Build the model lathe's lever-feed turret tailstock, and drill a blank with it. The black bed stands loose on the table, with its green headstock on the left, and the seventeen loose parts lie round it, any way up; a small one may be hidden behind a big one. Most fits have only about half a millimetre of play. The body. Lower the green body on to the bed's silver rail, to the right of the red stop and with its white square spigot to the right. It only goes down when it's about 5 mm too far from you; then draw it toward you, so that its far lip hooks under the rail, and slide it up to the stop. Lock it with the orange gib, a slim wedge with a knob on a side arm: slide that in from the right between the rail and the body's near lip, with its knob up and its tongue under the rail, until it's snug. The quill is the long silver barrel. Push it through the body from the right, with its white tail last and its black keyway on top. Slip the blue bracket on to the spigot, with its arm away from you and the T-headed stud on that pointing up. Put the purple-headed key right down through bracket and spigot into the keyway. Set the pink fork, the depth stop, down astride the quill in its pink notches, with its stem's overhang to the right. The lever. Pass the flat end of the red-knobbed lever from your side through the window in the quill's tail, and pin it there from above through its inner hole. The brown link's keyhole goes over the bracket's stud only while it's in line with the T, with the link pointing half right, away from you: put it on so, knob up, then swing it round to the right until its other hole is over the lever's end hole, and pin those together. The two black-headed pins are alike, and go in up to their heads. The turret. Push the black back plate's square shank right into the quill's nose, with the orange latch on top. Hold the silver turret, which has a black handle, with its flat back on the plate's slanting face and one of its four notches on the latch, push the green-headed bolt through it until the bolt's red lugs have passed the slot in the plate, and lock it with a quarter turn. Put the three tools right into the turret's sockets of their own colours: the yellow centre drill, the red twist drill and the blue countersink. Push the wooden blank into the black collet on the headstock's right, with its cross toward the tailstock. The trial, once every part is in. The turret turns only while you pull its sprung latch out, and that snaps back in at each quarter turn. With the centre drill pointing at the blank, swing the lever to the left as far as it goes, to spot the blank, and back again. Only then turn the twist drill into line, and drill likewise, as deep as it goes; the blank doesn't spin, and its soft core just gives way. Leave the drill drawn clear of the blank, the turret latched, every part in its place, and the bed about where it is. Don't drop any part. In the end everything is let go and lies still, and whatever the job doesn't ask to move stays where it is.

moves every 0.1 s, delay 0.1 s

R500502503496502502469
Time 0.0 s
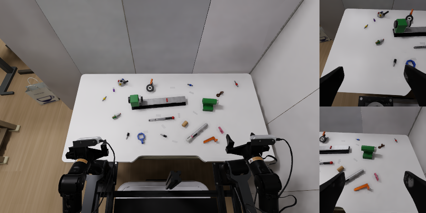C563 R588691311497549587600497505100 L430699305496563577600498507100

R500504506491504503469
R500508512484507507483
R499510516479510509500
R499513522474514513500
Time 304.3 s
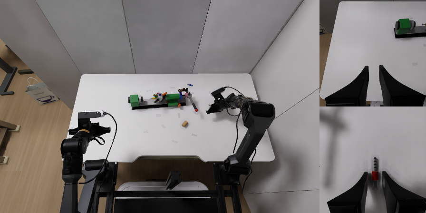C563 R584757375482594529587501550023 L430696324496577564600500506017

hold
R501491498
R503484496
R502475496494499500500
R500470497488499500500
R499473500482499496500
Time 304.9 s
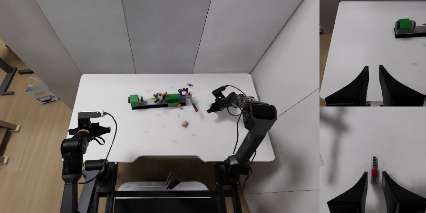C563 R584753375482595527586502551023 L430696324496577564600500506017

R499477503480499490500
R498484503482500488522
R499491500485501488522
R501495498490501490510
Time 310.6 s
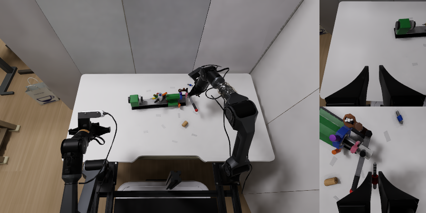C563 R556729385496599511579497561010 L430696324496577564600500506017

R421481516507496509490
R421482515507497510490
R421483516508498512490
R421484515508498512490
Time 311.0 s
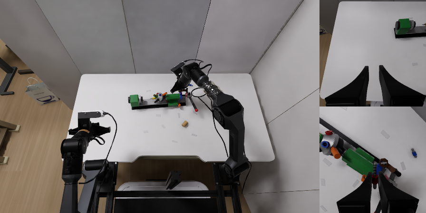C563 R530724391487597519576498565010 L430696324496577564600500506017

R420487516509499514490
R419490516509499515490
R434504513508500514490
R448516510506500512490
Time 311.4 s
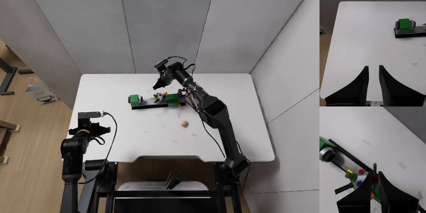C563 R501721397472592529574501567010 L430696324496577564600500506017

R471523505504500508490
R487525502503501505490
R497516498502501504490
R500507495502501503490
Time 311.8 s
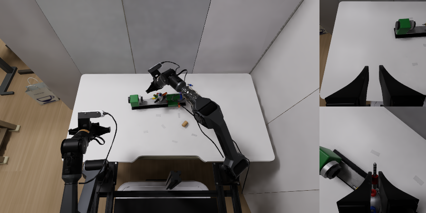C563 R493732397467589532574504567010 L430696324496577564600500506017

R498495498502500503490
R496489501503500504490
R496489501502500503490
R496490501502500503490
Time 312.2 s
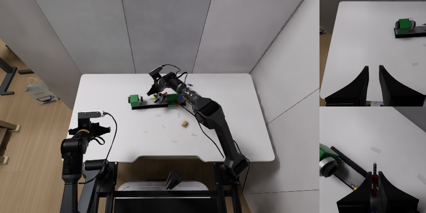C563 R494734396466589532574504567010 L430696324496577564600500506017

R496490501
R496491501
R497492501
R498495500
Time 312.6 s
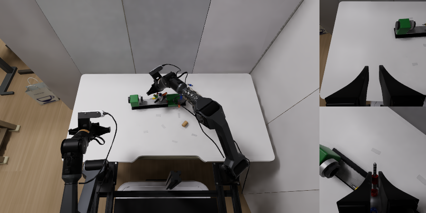C563 R493733397465588533574505567010 L430696324496577564600500506017

R499498500
hold
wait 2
R502503498498499499490
R505506496496498498490
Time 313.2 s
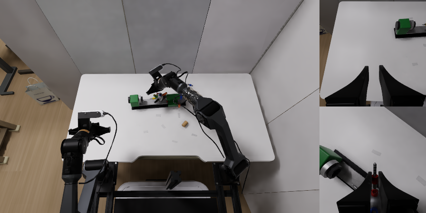C563 R493732397464587534574505567010 L430696324496577564600500506017

R505506496496498498490
R504505498497499499490
R503503500
R503503501
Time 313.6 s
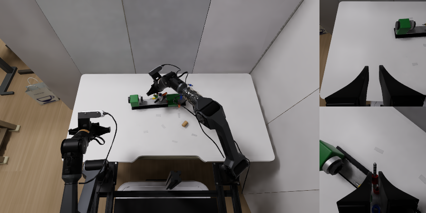C563 R493732395464588531572506569010 L430696324496577564600500506017

R504503501
R504503502
R504503502
R503503501
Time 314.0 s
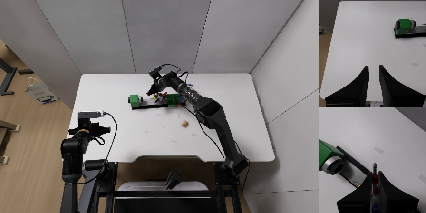C563 R493733395464588530572506569010 L430696324496577564600500506017

R501502500
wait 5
R500500499
R501501499
R502502498
R503502497
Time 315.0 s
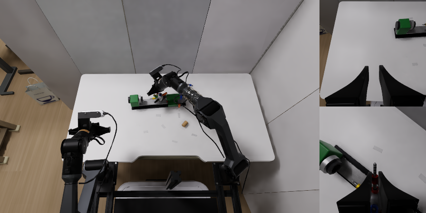C563 R494734395464589529573506568010 L430696324496577564600500506017

R503501497
R503501496
R503501496
R503501496
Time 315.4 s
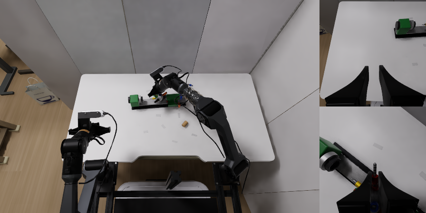C563 R495735394465589529573506568010 L430696324496577564600500506017

R503501496
R503501496
R502500497
R502501497
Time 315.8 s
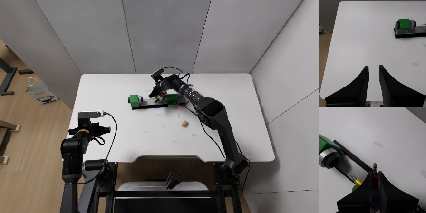C563 R496735393464589530573506568010 L430696324496577564600500506017

R502501498
R502501498
R502501498
R502501498
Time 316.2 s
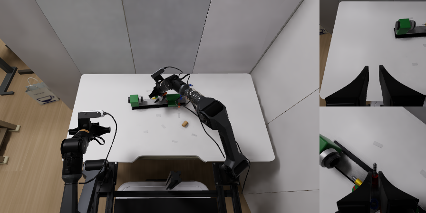C563 R496735393464588530573506568010 L430696324496577564600500506017

R502501498
R501501498
R501501499
R501501499
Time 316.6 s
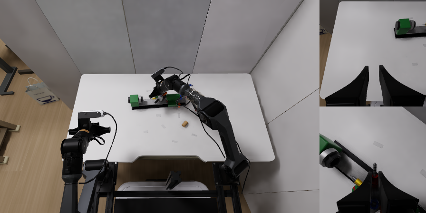C563 R496735392464588530573506568010 L430696324496577564600500506017

R501501499
R501501499
hold
R501501499
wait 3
R501501499500500499514
R501500500500500500508
hold
R499498502
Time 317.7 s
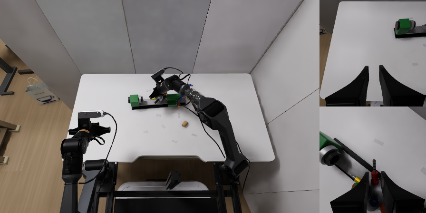C563 R497736392465589529573507568019 L430696324496577564600500506017

R499499502
R499498502
R499499502
R499499502
R499499502
R499499502
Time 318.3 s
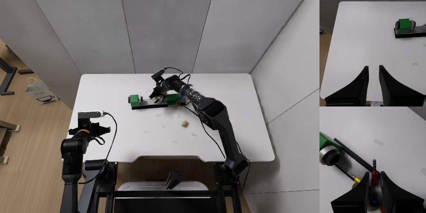C563 R497736392464589529573507568018 L430696324496577564600500506017

R499499502
R499499501
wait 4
R501490499
R502481498
R504464497
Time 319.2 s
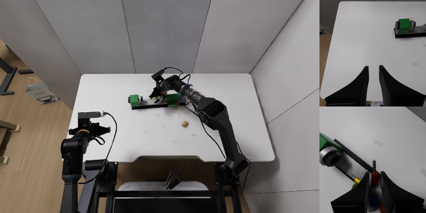C563 R497735392464588530573506568018 L430696324496577564600500506017

R504450496
R525457505499495500500
R546470514497490500500
R564491522497486502527
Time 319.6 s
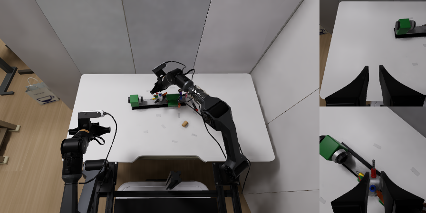C563 R498723392463588530571506570018 L430696324496577564600500506017

R571505524497484505527
R570511523501483508515
R568514521503482510500
R565519520506483511500
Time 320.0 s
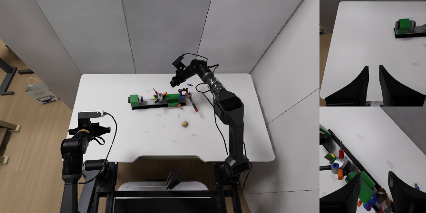C563 R525722403453586522558511581045 L430696324496577564600500506017

R564521520509485513500
R562525520513487514500
R561527520516488514500
R549531517515491511500
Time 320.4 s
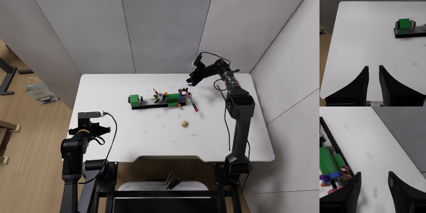C563 R548729412439575525544507589045 L430696324496577564600500506017

R537535512513493509500
R517534505508495506500
R502533500503496504500
R495525498501498503500
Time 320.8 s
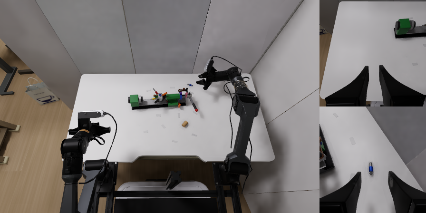C563 R562739417432566531540498592045 L430696324496577564600500506017

R495518497
R495510498
R495505498
R495502497
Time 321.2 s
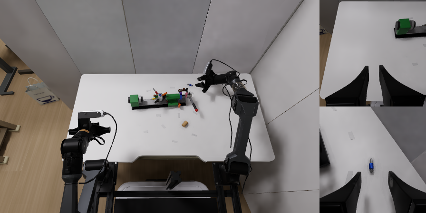C563 R562746417431565531538496592045 L430696324496577564600500506017

R495501497
R495501497
R495501497
R496501498
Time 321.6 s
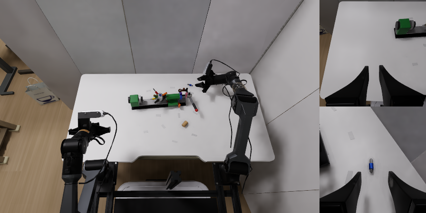C563 R562746417431565532539496592045 L430696324496577564600500506017

R497501498
R497501498
R498500498
R498499499
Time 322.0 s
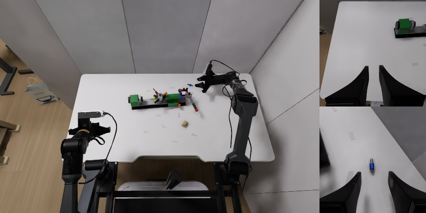C563 R561746417430564531539497592045 L430696324496577564600501506017

hold
hold
hold
hold
R497502501500500500482
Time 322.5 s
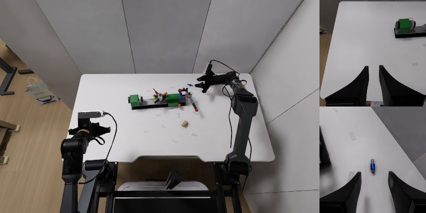C563 R561746417430564531538498592045 L430696324496577564600501506017

R494505502499499500482
R490510503499499500491
R487513505500498500500
R486515506
